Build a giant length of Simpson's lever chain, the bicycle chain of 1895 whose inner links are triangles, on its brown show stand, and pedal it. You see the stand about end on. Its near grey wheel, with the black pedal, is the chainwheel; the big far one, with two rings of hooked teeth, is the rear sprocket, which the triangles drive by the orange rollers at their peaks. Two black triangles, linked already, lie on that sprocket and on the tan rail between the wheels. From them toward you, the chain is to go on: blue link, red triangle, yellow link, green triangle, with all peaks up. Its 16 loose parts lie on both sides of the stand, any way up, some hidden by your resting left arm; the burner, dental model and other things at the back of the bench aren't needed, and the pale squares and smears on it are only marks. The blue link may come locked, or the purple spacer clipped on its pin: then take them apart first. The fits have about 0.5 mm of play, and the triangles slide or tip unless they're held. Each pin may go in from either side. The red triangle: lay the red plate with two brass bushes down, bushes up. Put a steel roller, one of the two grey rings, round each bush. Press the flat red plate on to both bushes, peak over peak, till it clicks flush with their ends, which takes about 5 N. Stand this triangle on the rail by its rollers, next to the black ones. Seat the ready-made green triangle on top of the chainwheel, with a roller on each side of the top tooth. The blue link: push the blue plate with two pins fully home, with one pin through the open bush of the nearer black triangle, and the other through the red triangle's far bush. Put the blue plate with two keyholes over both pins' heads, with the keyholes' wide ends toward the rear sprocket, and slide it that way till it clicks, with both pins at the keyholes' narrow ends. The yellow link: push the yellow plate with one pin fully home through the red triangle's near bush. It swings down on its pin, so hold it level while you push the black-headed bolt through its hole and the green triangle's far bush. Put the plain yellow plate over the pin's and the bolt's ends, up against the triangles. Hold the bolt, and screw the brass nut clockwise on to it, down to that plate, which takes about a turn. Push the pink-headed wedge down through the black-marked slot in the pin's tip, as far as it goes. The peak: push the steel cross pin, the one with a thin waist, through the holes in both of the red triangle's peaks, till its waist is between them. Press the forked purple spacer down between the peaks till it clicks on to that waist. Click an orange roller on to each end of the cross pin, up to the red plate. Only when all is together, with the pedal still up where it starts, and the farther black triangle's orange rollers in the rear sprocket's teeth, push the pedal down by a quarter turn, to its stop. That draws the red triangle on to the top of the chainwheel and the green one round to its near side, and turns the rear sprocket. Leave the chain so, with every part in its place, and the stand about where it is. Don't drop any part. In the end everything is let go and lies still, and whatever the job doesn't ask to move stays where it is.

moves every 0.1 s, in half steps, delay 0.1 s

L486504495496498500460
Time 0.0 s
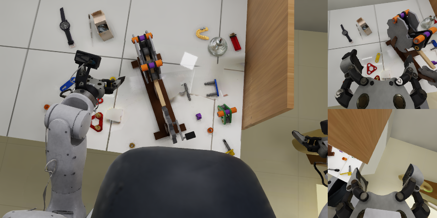C577 R619708286478559578596499528121e588693175 L452705330522560577596499473121e428699210

L474508491492494498460
L441518479482488497460
L418526467474482495460
L392530460472478496463
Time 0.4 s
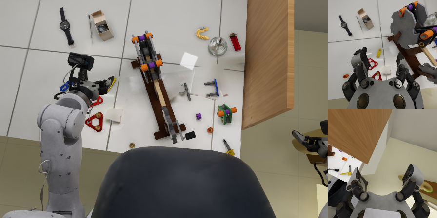C577 R619708286478559578596499528121e588693175 L442709325518569570598494481063e426699210

L384532456470478496477
L381536451470480500492e432482492
L385536450472484502500e415474483
L389536442477494509500
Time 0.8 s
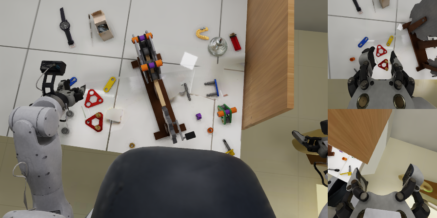C577 R619708286478559578596499528121e588693175 L420716315511582556599490495041e417696207

L395536438481498513500
L415532443485500513500e435462450
L431526452489504511500e431454450
L450518465493504510500
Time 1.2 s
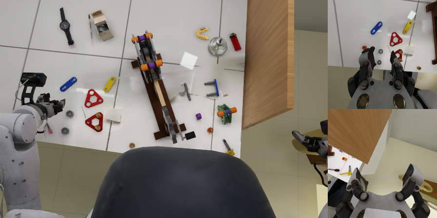C577 R619708286478559578596499528121e588693175 L403721305505587548600497495041e406690201

L467514476496502506500
L487506489e473478486
L494502496e474482493
hold
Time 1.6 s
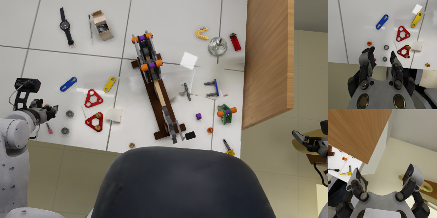C577 R619708286478559578596499528121e588693175 L398723302503588547600500494041e400686197

hold
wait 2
L506520498500498500500
L508538494502496500500
L515566487500492500500e508494470
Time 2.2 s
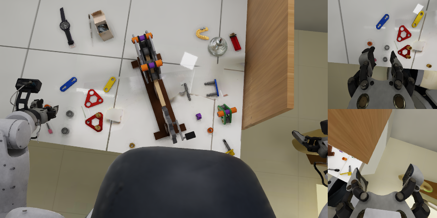C577 R619708286478559578596499528121e588693175 L399726302502588548600500495041e400686195

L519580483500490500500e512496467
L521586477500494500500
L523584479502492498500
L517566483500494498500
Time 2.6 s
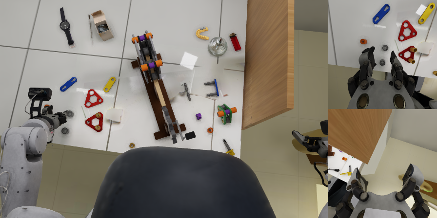C577 R619708286478559578596499528121e588693175 L403741300499587550600501502041e404686190

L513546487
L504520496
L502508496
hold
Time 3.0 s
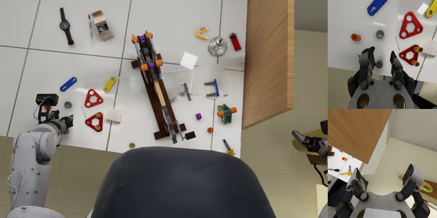C577 R619708286478559578596499528121e588693175 L404747298499587549600500502041e406687188

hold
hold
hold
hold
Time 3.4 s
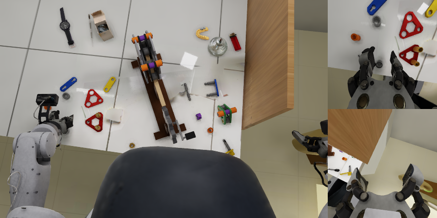C577 R619708286478559578596499528121e588693175 L404747298499587549600500502041e406687189

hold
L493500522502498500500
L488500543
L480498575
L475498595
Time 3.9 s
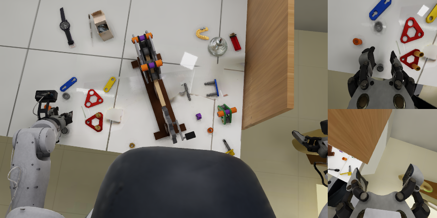C577 R619708286478559578596499528121e588693175 L402748305499587550600500503041e406688195

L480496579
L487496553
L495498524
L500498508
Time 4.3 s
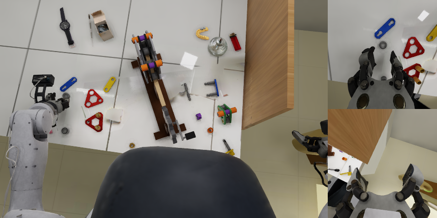C577 R619708286478559578596499528121e588693175 L399747317498586550600500503041e404690206

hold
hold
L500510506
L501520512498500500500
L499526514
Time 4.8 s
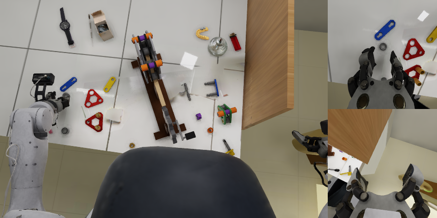C577 R619708286478559578596499528121e588693175 L399749318499587550600500503041e404691208

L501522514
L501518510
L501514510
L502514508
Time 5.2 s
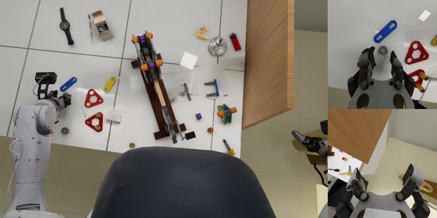C577 R619708286478559578596499528121e588693175 L399753320498587549600500503041e405691210

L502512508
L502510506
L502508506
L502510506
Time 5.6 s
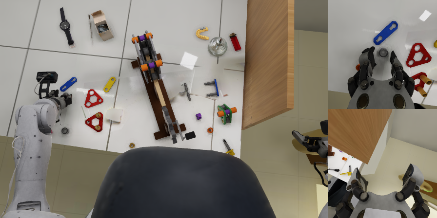C577 R619708286478559578596499528121e588693175 L399755321498587549600500503041e405692212

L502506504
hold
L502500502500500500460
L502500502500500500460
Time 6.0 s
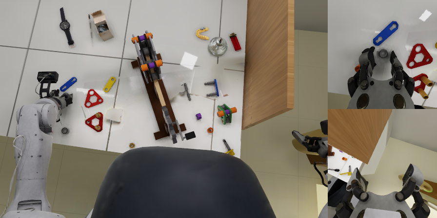C577 R619708286478559578596499528121e588693175 L399756322498587549600500503028e405692212

L500500500500500500472
L500502500498500500476
L500502500498500500476
L500502500500500500476
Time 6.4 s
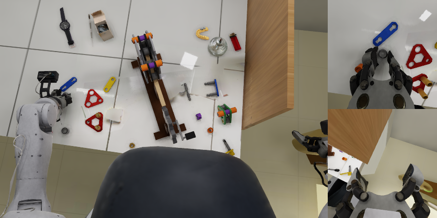C577 R619708286478559578596499528121e588693175 L399756322499587549600500503025e405692213

hold
hold
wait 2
L502484496
L506468494
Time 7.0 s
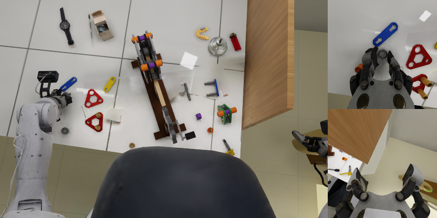C577 R619708286478559578596499528121e588693175 L399756321499588548600500503025e405692212

L516458493
L525458489
L554468471
L576476458
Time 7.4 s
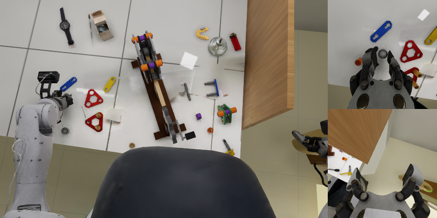C577 R619708286478559578596499528121e588693175 L404748318498587549600500504025e406692207

L603482444502504498490
L614484436
L605490442
L593496451
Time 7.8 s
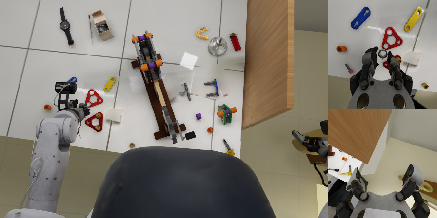C577 R619708286478559578596499528121e588693175 L425746305499587549600500503025e411692198

L562498469
L541500482
L516498495
L508496500
